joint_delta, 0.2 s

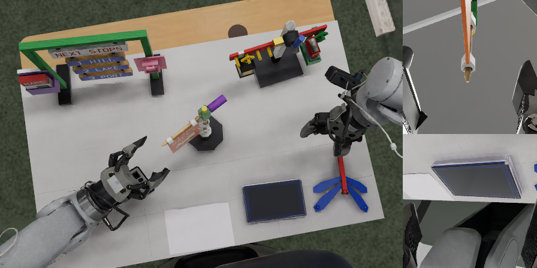R joints 3 -28 -24 -93 50 36 50, 347 -249 133, -15 42 -89, -44 -84 -32, 76. L joints 41 -46 12 -73 -135 7 -71, 367 98 193, 41 -87 27, 90 43 2, 66. Camera 225 27 1186, 17 -3 -99, -17 -98 0

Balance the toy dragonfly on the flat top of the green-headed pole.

R503463469552459487555501 L500500500500500500500501
